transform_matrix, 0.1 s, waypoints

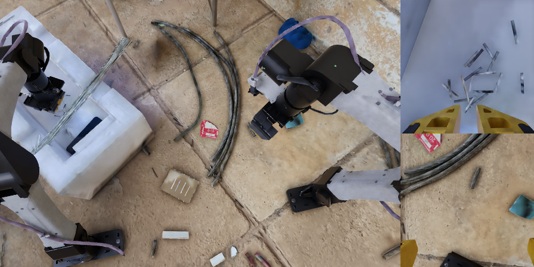R 210 -223 211, 14 9 -99, 53 -85 0, 94. L 430 385 120, 6 22 -97, 88 -47 -5, 12. Camera -3 -1 796, 33 -4 -94, -21 -98 -3
right matrix: 0.836 0.532 0.135 0.210 0.525 -0.847 0.087 -0.223 0.161 -0.002 -0.987 0.211; gripper: 0.094
left matrix: 0.464 0.883 0.065 0.430 0.856 -0.466 0.224 0.385 0.228 -0.048 -0.972 0.120; gripper: 0.012

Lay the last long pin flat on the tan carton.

right matrix: 0.835 0.532 0.138 0.210 0.526 -0.847 0.083 -0.223 0.161 0.003 -0.987 0.212
left matrix: 0.456 0.888 0.058 0.428 0.855 -0.455 0.248 0.394 0.247 -0.064 -0.967 0.114; gripper: 0.011
